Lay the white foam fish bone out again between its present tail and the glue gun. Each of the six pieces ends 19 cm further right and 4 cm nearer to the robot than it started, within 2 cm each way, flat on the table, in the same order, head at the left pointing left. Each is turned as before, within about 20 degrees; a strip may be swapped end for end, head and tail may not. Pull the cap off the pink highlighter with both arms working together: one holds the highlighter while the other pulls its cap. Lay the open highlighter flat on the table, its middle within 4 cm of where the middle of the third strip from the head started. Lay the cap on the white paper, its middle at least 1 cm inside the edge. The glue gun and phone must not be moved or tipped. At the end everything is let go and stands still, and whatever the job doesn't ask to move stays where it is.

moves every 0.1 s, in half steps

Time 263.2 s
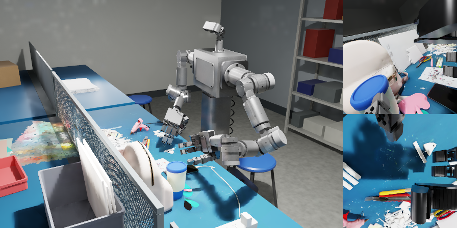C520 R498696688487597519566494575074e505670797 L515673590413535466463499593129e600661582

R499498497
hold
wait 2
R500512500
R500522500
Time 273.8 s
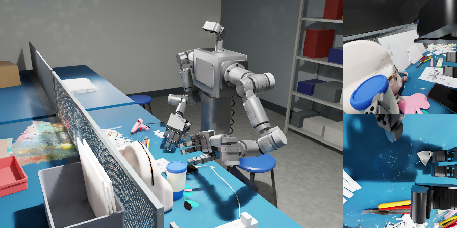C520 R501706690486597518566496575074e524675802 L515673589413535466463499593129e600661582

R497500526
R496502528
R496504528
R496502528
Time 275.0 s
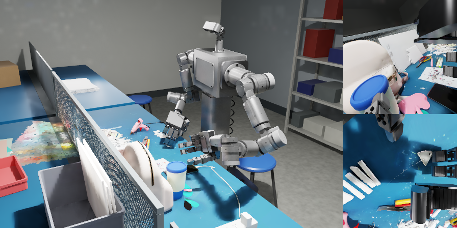C520 R500706703486597518566496575074e522676814 L515673589413535466463499593129e600661582

R498500512
R498500510
R500502511
R499502508
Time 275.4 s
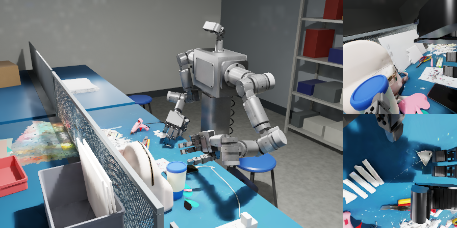C520 R500706705486597518566496575074e522676816 L515673589413535466463499593129e600661582

R499500508
R499500508
R500502506e487498506
R500500506e485498505
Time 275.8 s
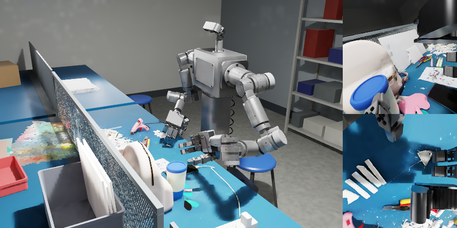C520 R499706706486597518566496575074e521676818 L515673589413535466463499593129e600661582

R498500506
R499502504
R500502506
R500502506
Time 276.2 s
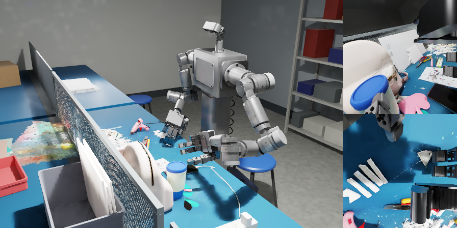C520 R499706707486597518566496575074e520676819 L515673589413535466463499593129e600661582

R500502506
R501500504
R501500504
R500500506
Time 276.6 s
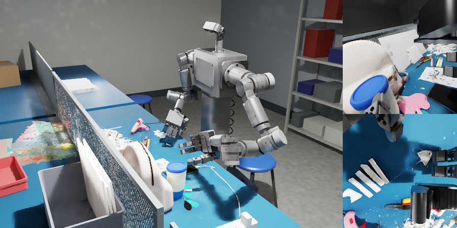C520 R499705708486597518566496575074e520676819 L515673589413535466463499593129e600661582

R498502506
R499502504
hold
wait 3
R498500512
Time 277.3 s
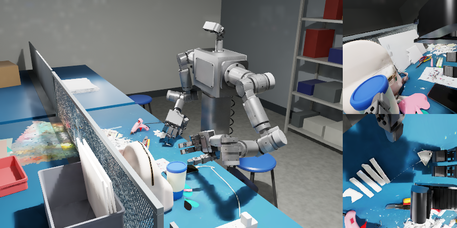C520 R499706709486597518566496575074e520676821 L515673589413535466463499593129e600661582

R496500524
R494500528
R495500530
R495500530
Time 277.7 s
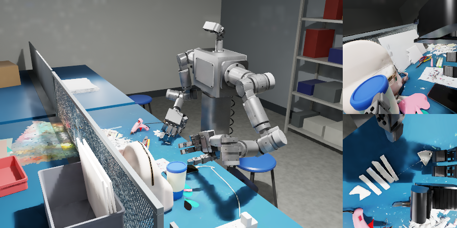C520 R498705714486597518566496575074e519675826 L515673589413535466463499593129e600661582

R494502528e479492529
R495502519e478492520
R494502521
R495500526
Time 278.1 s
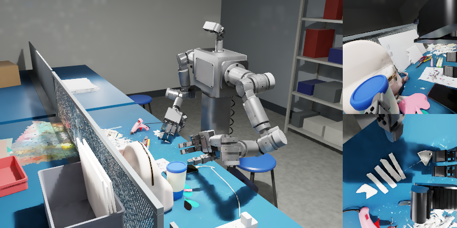C520 R497706720486597518566496575074e516673832 L515673589413535466463499593129e600661582

R494500528
R494502528
R494502528e479486529
R494500528e476484530
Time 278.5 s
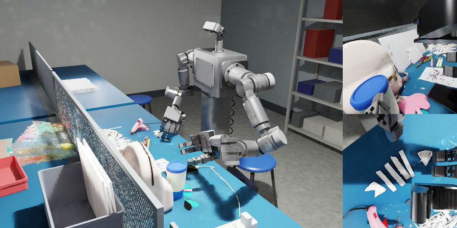C520 R496706726487598518566495575074e513671838 L515673589413535466463499593129e600661582

R494500521
R498502512
R497502508
R498494506
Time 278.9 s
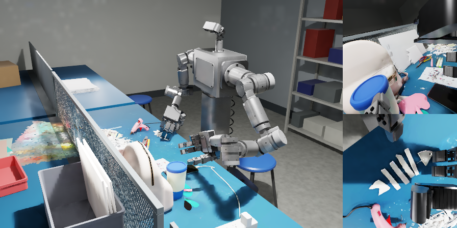C520 R495705728486597518566496575074e512670841 L515673589413535466463499593129e600661582

R499486502
R500480494502500501460
R501478485500500500460e483504477
R501476481500500500509e483504477
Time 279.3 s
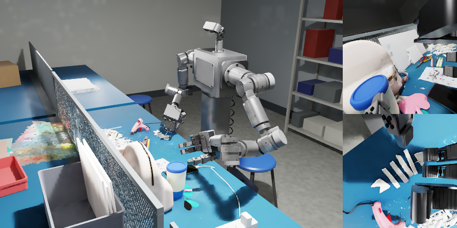C520 R496702727487597520566494575031e510670838 L515673589413535466463499593129e600661582

R498476482
R500476483
R500476483
R502476484
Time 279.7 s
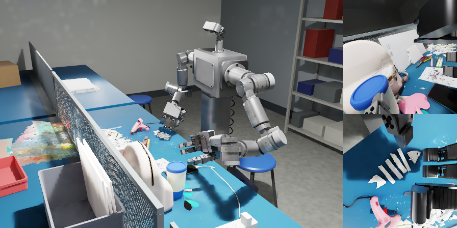C520 R495698724486597520566494575032e509671833 L515673589413535466463499593129e600661582

R502482488
R500492494
hold
hold
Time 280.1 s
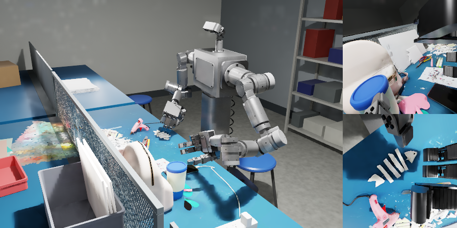C520 R496696723486597520566494575032e508672831 L515673589413535466463499593129e600661582

hold
L500500500500500500460
L500500500500500500460
L500500500500500500465
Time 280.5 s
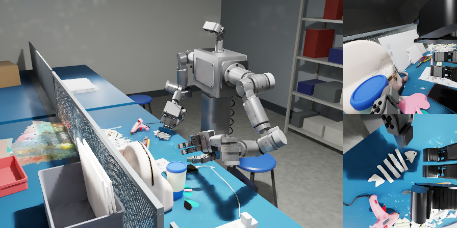C520 R496696723486597520566494575032e508672831 L515673590413535466463499593056e600661582

L500500500500500500460
L500500500500500500518
hold
hold
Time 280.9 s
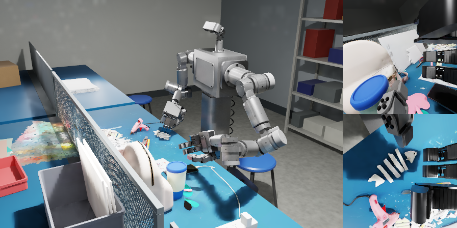C520 R496696723486597520566494575032e508672831 L515673589413535466463499593043e600661583

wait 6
L497500501e499500502
L489498507503498503500e500504506
L476494513508494507500e498508510
L464492517513492511500e498512516
L454488522519490513500e496514522
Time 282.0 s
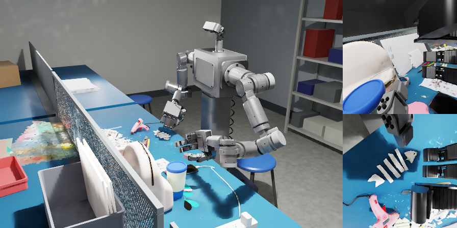C520 R496696723486597520566494575032e508672831 L510672592412532464459491591043e599663585

L446486525522486515500e494518528
L439482527524482517500e494520534
L435480525528480517500e495520537
L432478524532478518500e492520540
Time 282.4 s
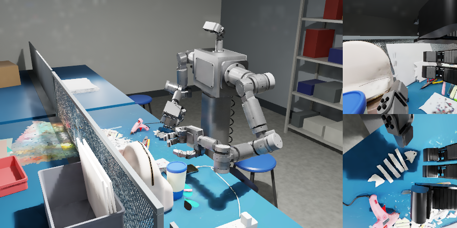C520 R496696723486597520566494575032e508672831 L496668597414529458450468581043e598667592

L429478519534476517500e490520545
L428480516538472514500e489520547
L428484512539470510500e490520552
L433492508540470508500e488516551
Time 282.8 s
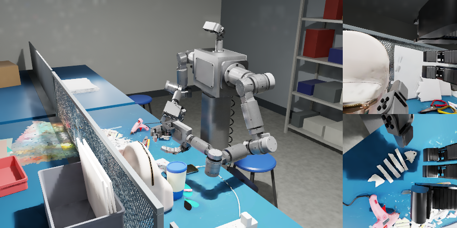C520 R496696723486597520566494575032e508672831 L481664600421534449439444556043e596671603

L434498506543468505500e486516555
L438508507543470499500e486514557
L443518509542470496500e486510557
L447530512543470492500e488508557
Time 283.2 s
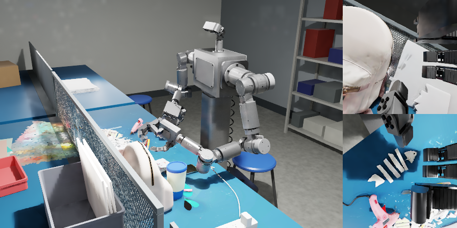C520 R496696723486597520566494575032e508672831 L468667602434552445429432521043e594674614

L453542519543472488500e486506555
L458550527542476483500e486502555
L463556538541478481500e485500554
L468560548537482480500e485498552
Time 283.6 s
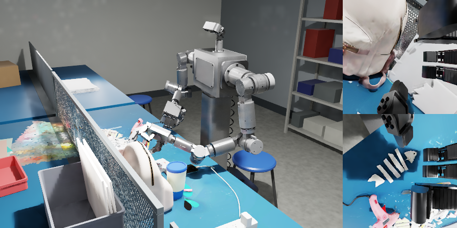C520 R496696723486597520566494575032e508672831 L460678608452575454420441488043e591674626

L475564557536486477500e487496548
L481562563532488476500e488496545
L488558568530490475500e489494543
L491552571528494476500e490494539
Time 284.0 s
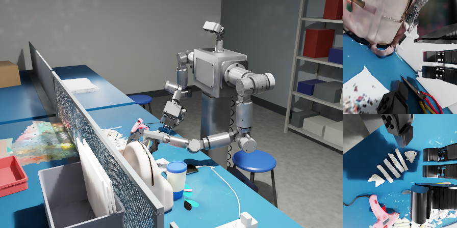C520 R496696723486597520566494575032e508672831 L457691621470591470413461469043e589673635

L496546571523496478500e490494535
L500538564518498481500e492494529
L502532560517500483500e493494525
L503524550511500487500e495494519
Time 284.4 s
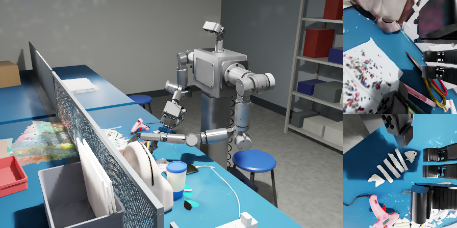C520 R496696723486597520566494575032e508672831 L457699634484597482409478464043e587672641

L502516537508502490500e495496513
L502508524506502494500e497498508
L500502506e499500502
hold
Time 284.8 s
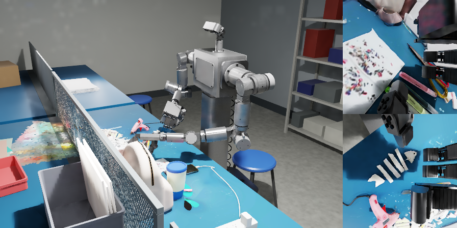C520 R496696723486597520566494575032e508672831 L457701638487598485408483464043e587671643

hold
hold
hold
L493508495504496495487
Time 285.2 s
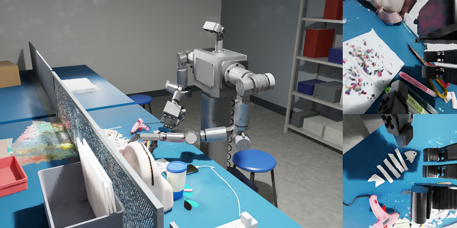C520 R496696723486597520566494575032e508672831 L457701638488598486408483463036e586671643

L484516490508492490487
L481518489510492489500
L488510493507494492500
L488510491507494492500
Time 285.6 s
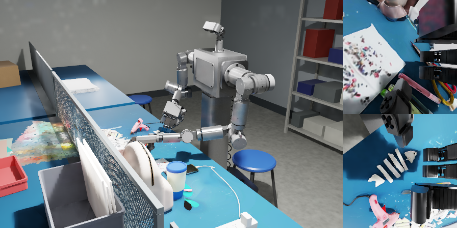C520 R496696723486597520566494575032e508672831 L454704637496600492410492458029e581670644

L484516490509492488500
L483518489509492488500
L488512493507494492500
L494512498
